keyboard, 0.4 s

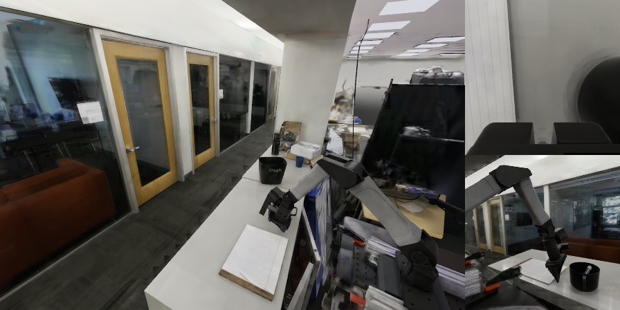R 273 707 705, -11 95 30, 46 -22 86, 0. Camera 728, 1 39 92, 100 -2 0

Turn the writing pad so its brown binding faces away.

> d2 f15 s13 k1 q1 l1
